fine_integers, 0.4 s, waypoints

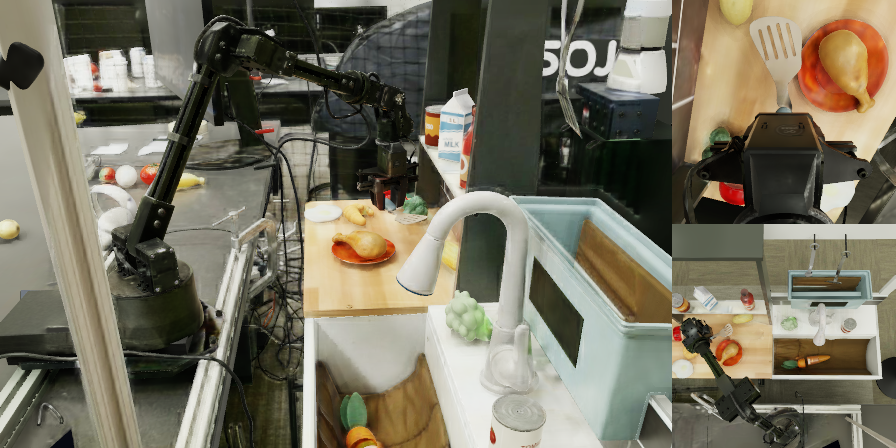R 304 268 207, 0 1 -100, -95 -31 0, 21. Camera 196 -604 549, 3 92 -40, 100 -4 -2
30391,26776,20725,-25370,18421,65,2087

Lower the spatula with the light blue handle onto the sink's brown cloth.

24191,17705,22238,-25000,19013,76,952
